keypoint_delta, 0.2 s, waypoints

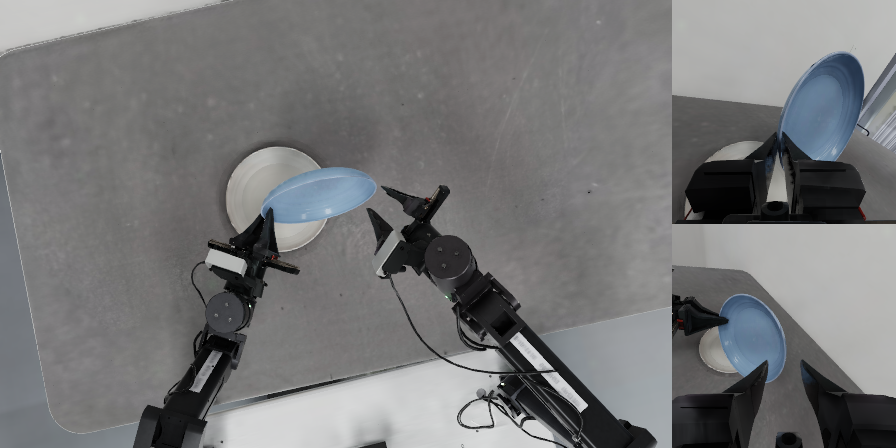R 65 1033 108, -58 47 66, 50 -44 75, 39. L -122 1155 99, 31 5 95, 91 -32 -28, 4. Camera 1311, 0 100 7, 100 0 0

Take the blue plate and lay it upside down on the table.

R495501506502504499494507494 L496496503500490500508486499
